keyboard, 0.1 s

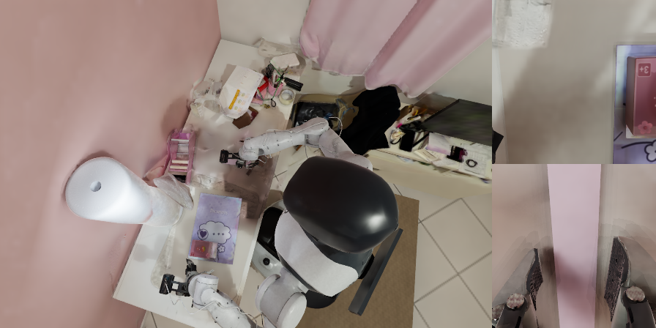R -44 1236 395, -31 95 3, 8 0 100, 48. L -270 1100 -185, -54 84 6, 14 2 99, 119. Camera 1249, 0 96 30, 100 0 0

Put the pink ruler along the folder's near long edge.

R> x35 L> x1
